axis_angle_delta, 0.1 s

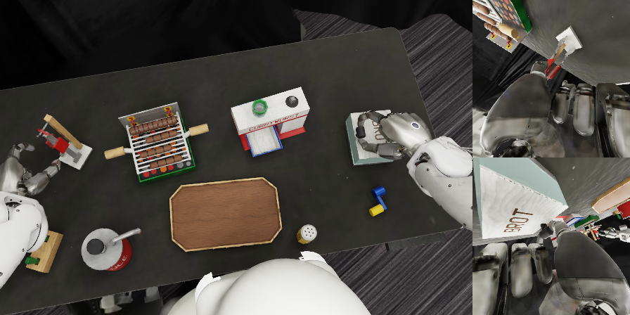R 520 -302 84, 25 48 -84, -97 12 -22, 28, tips -41 -83 199, -39 -119 200, -17 -80 100, 3 -81 93, 21 -87 83. L 511 467 125, 54 -35 -77, 55 84 0, 58, tips -41 70 201, -41 141 201, -12 80 100, 8 81 93, 26 87 83. Camera 179 44 1070, 30 -3 -95, -9 -100 0

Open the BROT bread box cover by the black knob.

right position: 0.0 0.0 0.0; rotation: 0.22 -0.95 -0.24 0.2; gripper: 0.0; thumb: 0.1 -0.2 -0.1; index: 0.0 0.1 0.0
left position: 0.0 0.0 0.0; rotation: 0.18 -0.49 -0.85 0.1; gripper: 5.7; thumb: 0.0 0.0 0.0; index: 0.0 0.0 0.0
